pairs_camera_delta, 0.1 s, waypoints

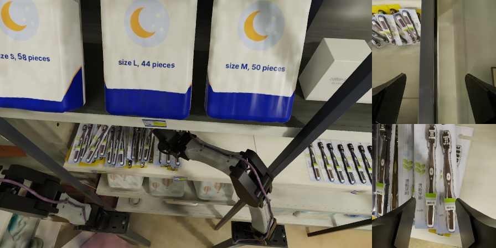R -65 84 930, -13 -18 98, 99 3 14, 58. L -600 161 719, 2 8 100, -100 -7 3, 87. Camera 912, 2 -55 -84

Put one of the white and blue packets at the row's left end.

R: position x=-2 y=-5 z=+0 rotation rx=+0.8 ry=-0.1 rz=+0.0 grip=-1 | L: position x=+0 y=+0 z=+0
